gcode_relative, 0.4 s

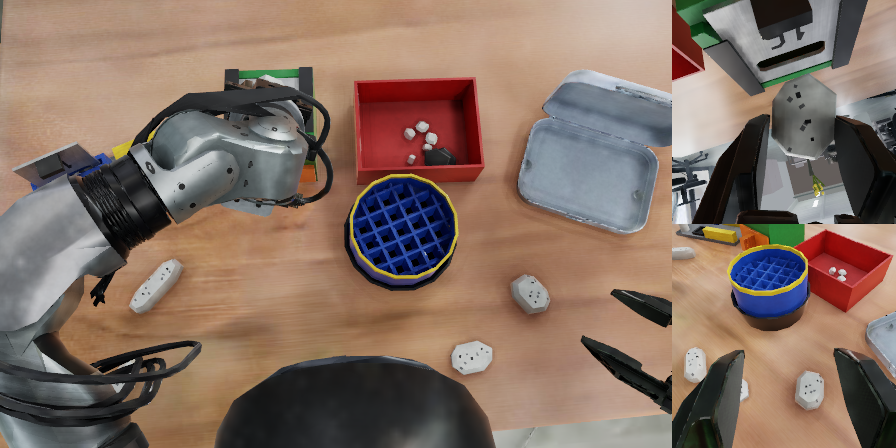R 147 -237 157, 59 70 -40, 73 -67 -9, 49. L 384 73 166, 69 7 -72, 19 94 28, 36. Camera 113 16 689, 25 -1 -97, -4 -100 0

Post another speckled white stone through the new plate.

T1 G91 G1 X0.0 Y0.0 Z0.0 A0.0 B0.0 C0.0 S50.4
T2 G91 G1 X10.0 Y-0.6 Z-6.9 A-6.0 B-5.4 C3.3 S0.0
